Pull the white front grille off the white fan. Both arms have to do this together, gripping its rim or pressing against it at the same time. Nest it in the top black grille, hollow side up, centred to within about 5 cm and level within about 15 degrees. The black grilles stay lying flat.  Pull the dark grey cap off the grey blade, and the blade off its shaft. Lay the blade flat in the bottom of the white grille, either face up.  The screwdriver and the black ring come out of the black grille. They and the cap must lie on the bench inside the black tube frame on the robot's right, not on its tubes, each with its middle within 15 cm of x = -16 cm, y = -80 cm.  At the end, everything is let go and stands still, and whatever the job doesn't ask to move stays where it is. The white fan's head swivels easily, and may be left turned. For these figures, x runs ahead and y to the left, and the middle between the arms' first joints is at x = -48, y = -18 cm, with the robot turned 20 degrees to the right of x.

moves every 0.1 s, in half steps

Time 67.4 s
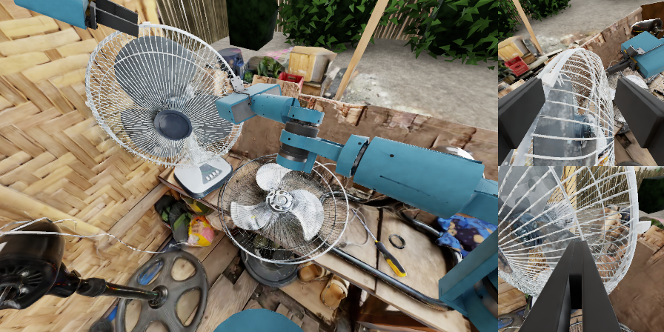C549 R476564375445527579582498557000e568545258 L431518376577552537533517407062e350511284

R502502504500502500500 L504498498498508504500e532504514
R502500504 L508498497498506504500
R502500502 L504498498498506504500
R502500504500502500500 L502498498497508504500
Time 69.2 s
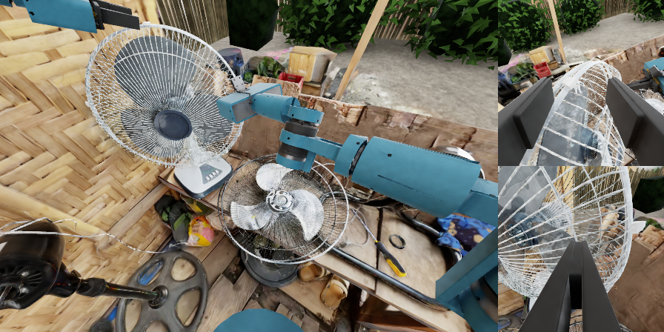C549 R476564376447527580583497556000e567545258 L429516379571533562560518422045e349536278

L491504509510472483493
L493504509512472482493
L495504511510470481493
L495504511510472481493
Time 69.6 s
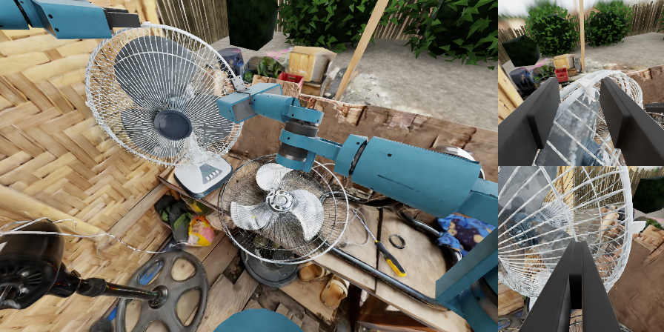C549 R476564376447527580583497556000e567545258 L427516382558518579578514439034e355552273

L495502509512472480493
L493502509510470481493
L495502511510472481493
L495500511512472480493
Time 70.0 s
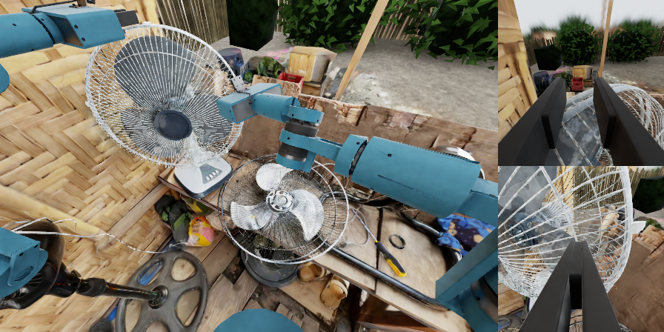C549 R476564376447527580583497556000e567545258 L425515385540503591591507460023e374569269

L495504511510470481493
L497506508508474481493
L499508508508476481493
L499520506505486489494
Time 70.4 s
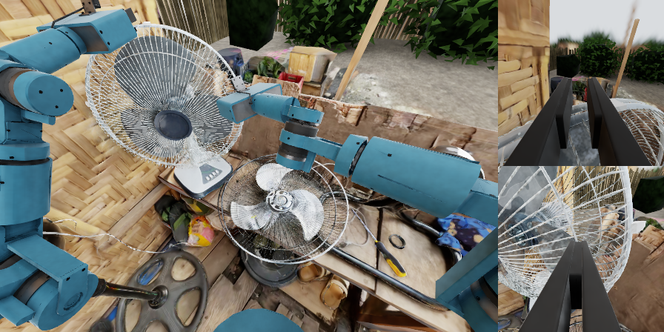C549 R476564376447527580583497556000e567545258 L424515386522492597597497477011e397578263

L502530502502496496495e518518480
L496528502502496498495
L498522502500498500495
L500516500
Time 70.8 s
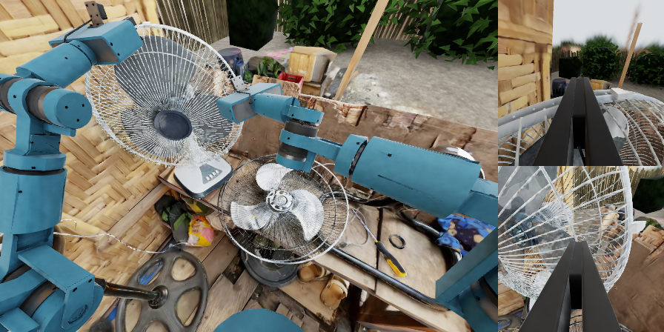C549 R476564376447527580583497556000e567545258 L423518387520489597598496479000e400581260

L500510500
L500506500
L501504494
L503504490e487506495
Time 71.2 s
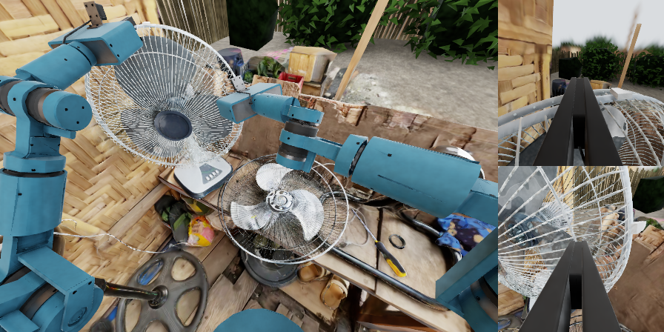C549 R476564376447527580583497556000e567545258 L423518386520489597598496479000e399581260

L503504488e485506496
L503504488
L503504488
L505504487
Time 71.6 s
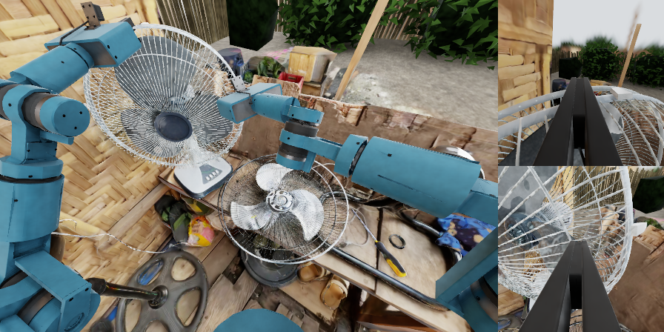C549 R476564376447527580583498556000e567545258 L423518383520489597598496479000e398582259

L501500494
L500494500
L500476500
L500460500e483478526
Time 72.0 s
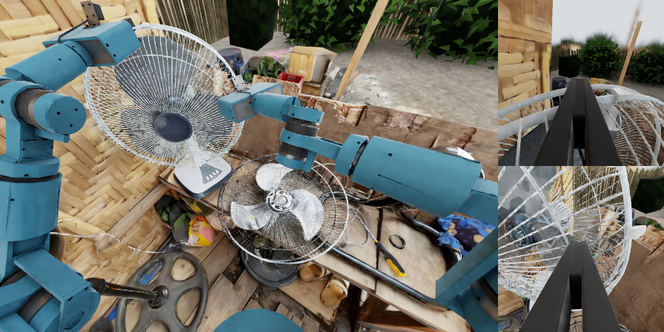C549 R477564376447527580583498556000e567545258 L424517383520491598598495479000e398581260

L500472500e484484518
L500490500
hold
hold
L504502498495512507508
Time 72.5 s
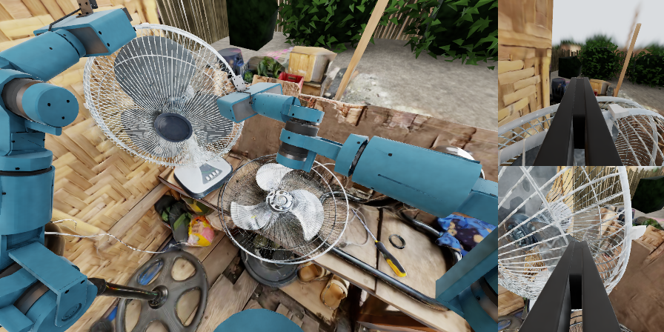C549 R477564376447527580583498556000e567545258 L425515382523492597597496477001e393579262

L507504493492524515508
L501498492494526519511
L503500492492526519507
L503500492492526521509
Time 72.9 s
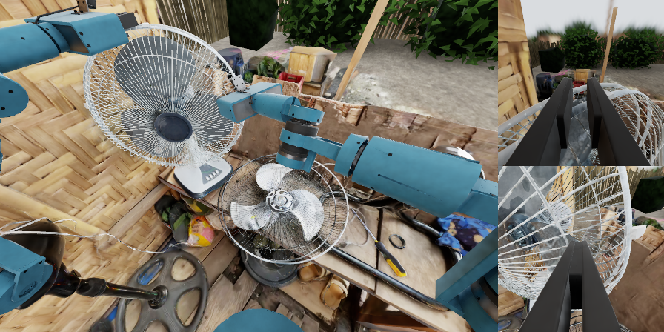C549 R477564376447527580583498556000e567545258 L426516381542502591591506458014e370570267

L503500492492528521507
L501500494492528519509
L499498494492526519507
L501500494492526519509
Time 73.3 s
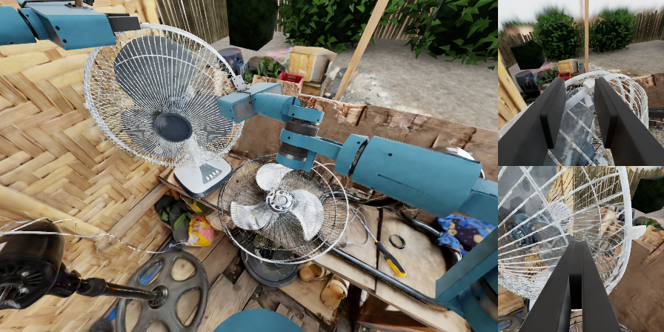C549 R477564376447527580583498556000e567545258 L428517379559516579578515439027e349552270

L501500494492526519507
L501500492492526519509e441392511
L501496494492524517507e461402513
L498496498495514511500
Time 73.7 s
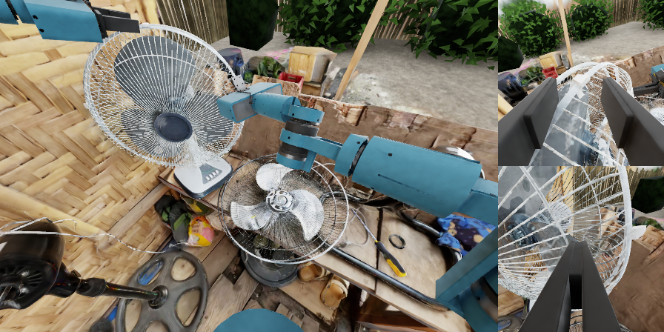C549 R477564376447527580583498556000e567545258 L429517377570528566563521425038e338532273

L502496496495514509507
L505502493493518513507
L503496496495516511500
L503496496495516509507
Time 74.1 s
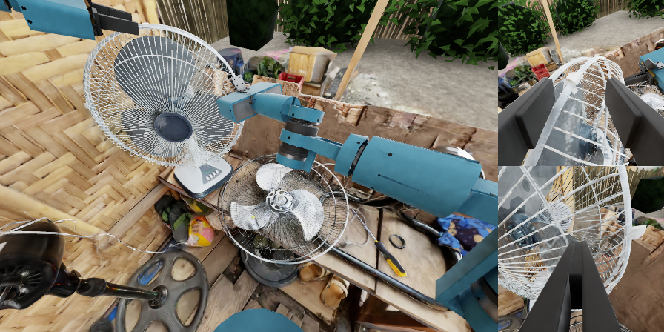C549 R477564376447527580583498556000e567545258 L429518376574537556551522417047e339525276

L503498496495516509507
L506496497497514508500e529486521
L504496498497512508500e530492519
L506496497497512506506
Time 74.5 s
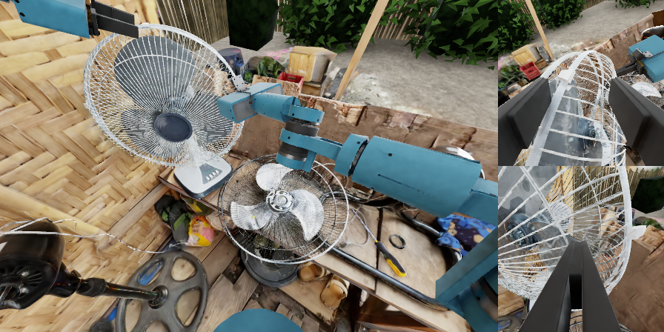C549 R477564376447527580583498556000e567545258 L430519375577544547541523412053e344521280

L506498497497512506506
L503498496495512509500
L503496496495512509500
L504496500498508504500e530496515
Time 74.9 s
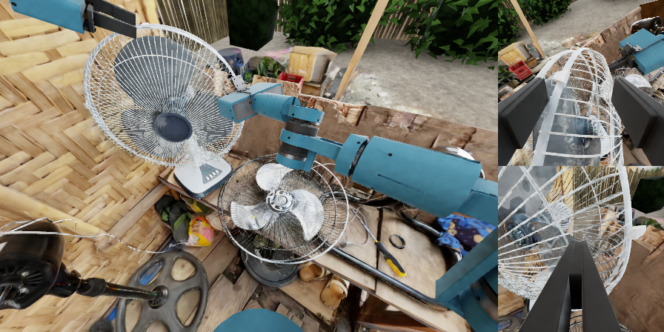C549 R477564376447527580583498556000e567545258 L430518374578550539532522408057e349515283

L504498498498510504507e534496516
L505500495497514506507
L506496497495512509500
L506496497495512509500
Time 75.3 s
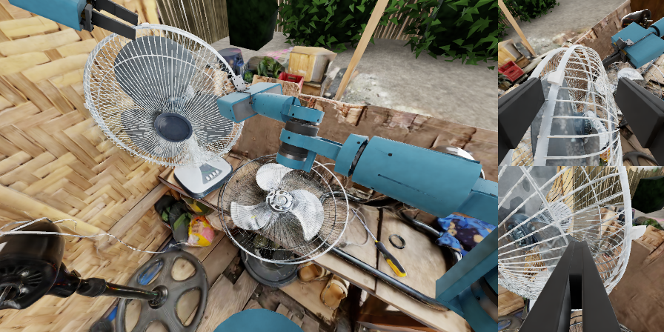C549 R477564376447527580583498556000e567545258 L430519374578555530522521405064e356511286

L506496497498508504500e532486512
L504496500e519504506
hold
hold
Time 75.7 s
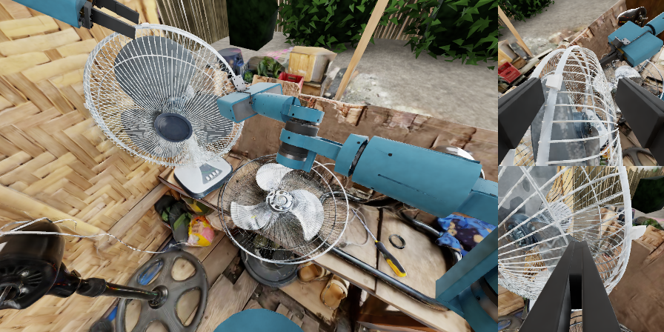C549 R477564376447527580583498556000e567545258 L431518374578556528520521404064e359510287

hold
R496500500 L500510502496500500500
R492498503498502500500 L498518504492500499500
R492498501 L498514504
R496498500 L500512502496500498500
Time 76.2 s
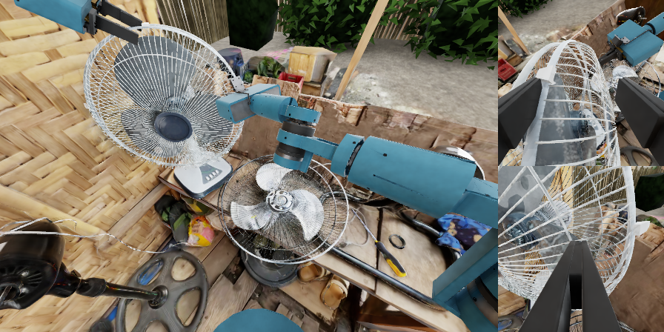C549 R476565376447528580583499555000e566544258 L431522374578557526520516403064e361510288

L500516502e517514504
L500516504e519514506
R500500502 L502514502496500498500
L500512502
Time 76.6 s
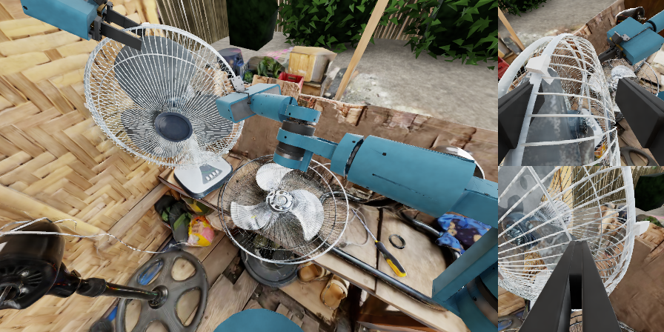C549 R476565377448528580583499555000e565544258 L431525375578557525520514403064e363512288

L500508502
R500502500 L500508500
R498500502 L500508500498500500500
L500510500e515506504
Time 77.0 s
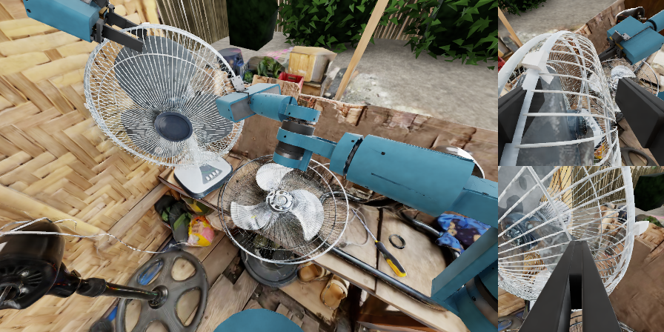C549 R476565377448528580584499555000e565544258 L431526375578557524520514403064e363512289

L500508502e517508504
R500502500500502502500 L502508502498500498500
L500506500
L500506500
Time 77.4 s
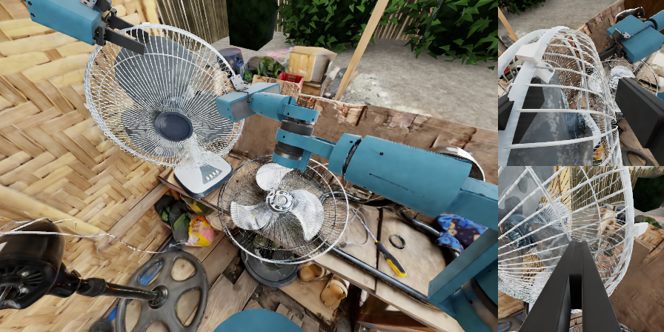C549 R476564377448528581584499554000e564544257 L431527375579557524521512403064e365514289

L500506500
L498504500
L498506500498500500500
L500504500e512500503
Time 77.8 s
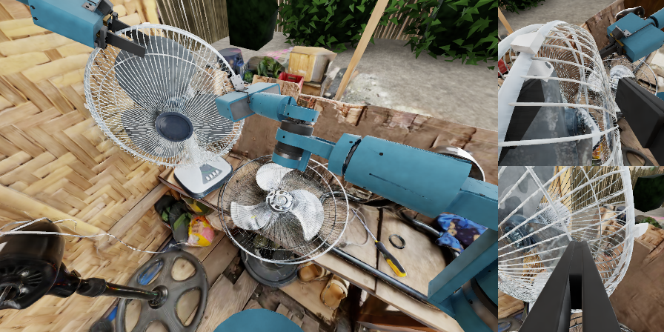C549 R476564377448528581584499554000e564544257 L431529375578557523521511403064e365514289

L500504500
R500500500 L502504502
R500500502 L500506500
L500504500498502500500
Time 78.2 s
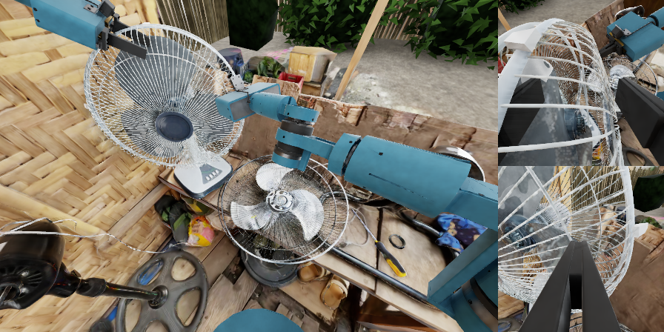C549 R476564377448527581584499554000e564544257 L431530375579557523520511403064e366515289

L500504500e508496503
L502504500
L500502500500500498460
L500502500500498500460
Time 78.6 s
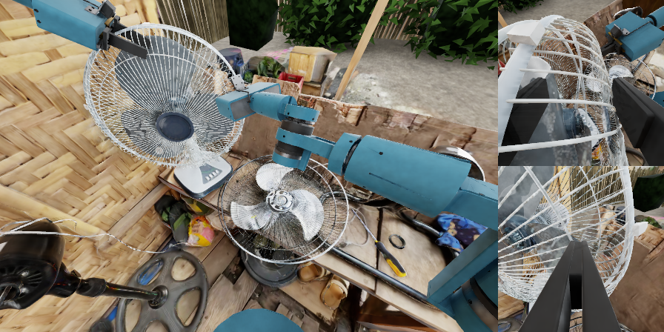C549 R476564378448527581584499554000e564544257 L431530375579557522520510403054e367515289

L500502500500500500460
L500502500500500500460
L500498502500500500460
L498502500
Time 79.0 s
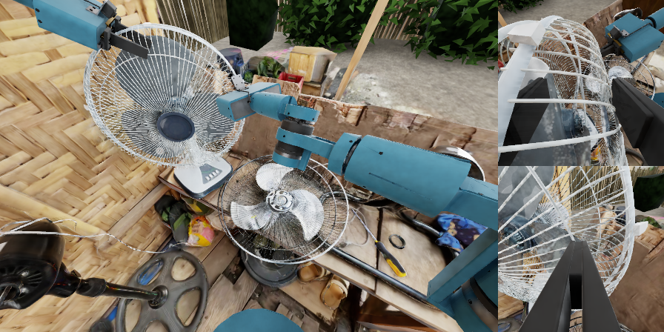C549 R476564378448528581584499554000e564544257 L432530375579557522520509402054e368515289

hold
hold
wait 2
R502500502 L500498502
R505498505500502498500
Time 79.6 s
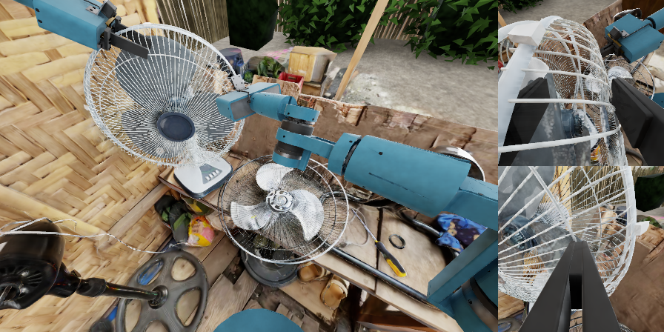C549 R476564378448528581584499554000e564544257 L432530375579557522520509402053e368515290

R507500507 L500498502
R505500505 L498498502
R504500503 L498498502
R504500503500502500500 L500500502
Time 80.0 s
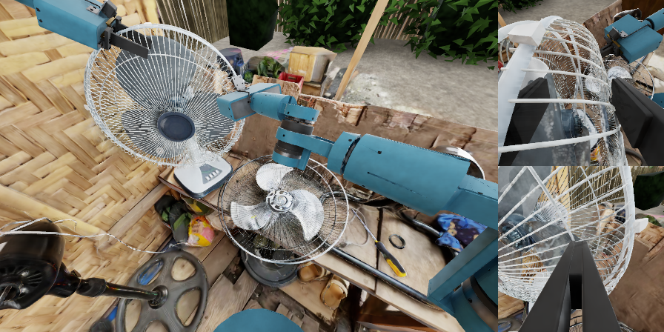C549 R477565378449528581585499553000e563544257 L432530375579557521520508402053e368514290

R502500504 L500500502
R500500504 L500498502
R499500506500502500500 L500498504
R499500506
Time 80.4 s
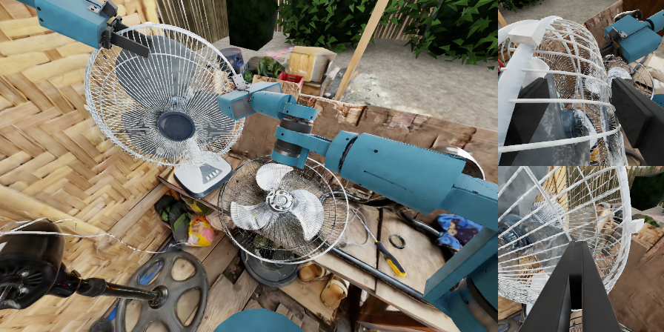C549 R477564380450528582585499552000e562543257 L432530376579557521521507403053e369513290

R498500504500504500500 L498498502
R498500504
R496500502 L500500502
R498500504 L498500504
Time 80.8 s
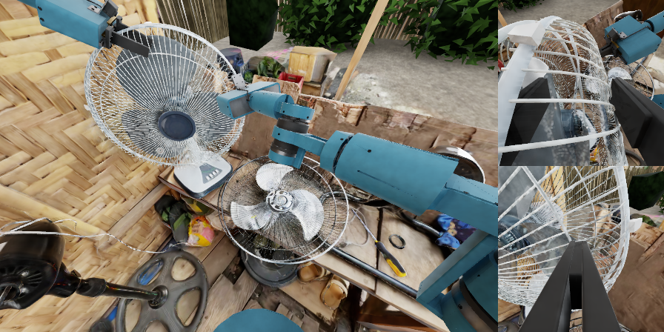C549 R477564381452528583586499551000e559543257 L432530377580557521521507403053e369512290

R498500504
R498500504
R498500504502498500500 L500500502502502502490e514492502
Le512492503
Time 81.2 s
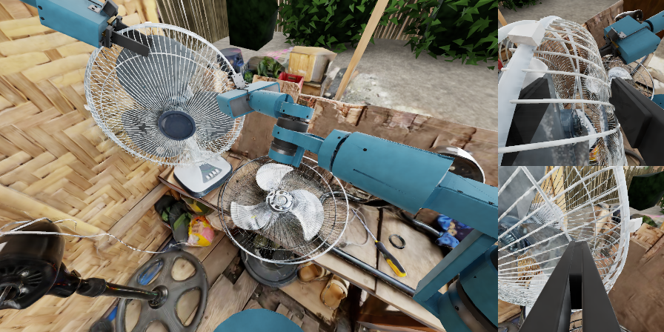C549 R477564381451528583586499551000e558542256 L431530377579557521521507403053e370511290

Re504494503
Re507494505
hold
hold
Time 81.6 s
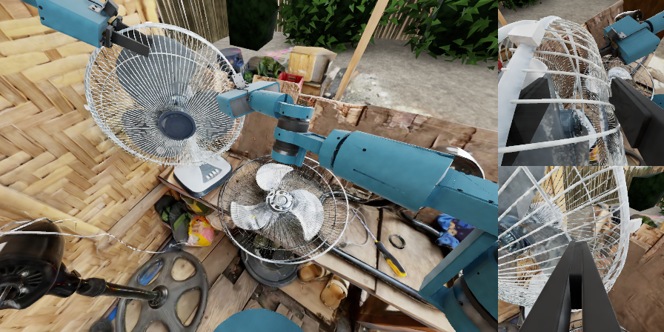C549 R477565382451528583586499551000e558541257 L432530377579557521521507403052e371511290

hold
R498498496
R495496495500498502500 L500498500
R495498495 L500498498504500500490
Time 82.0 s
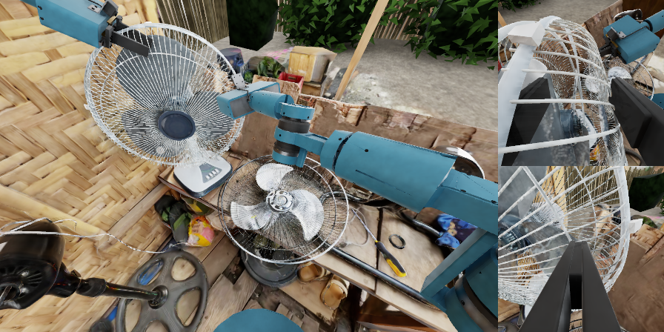C549 R477564381451527583586498552000e559542257 L432530377579557521521508402052e370511290

R498500496
R499500494500498500500 L500502498
R499500494500496500500 L502500496
R502500496 L501500494502502502490
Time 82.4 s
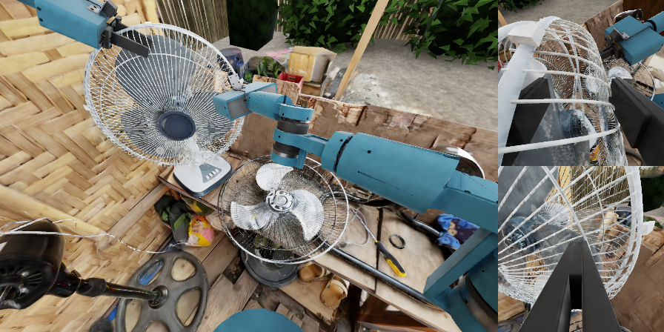C549 R475564379448527581584500554000e561542257 L432530376579557522521508403052e369514290

R504500498500498502500 L501500494
R502500496 L502500496
R502500496 L500500496
R500502496500498500500 L500500496504500500490
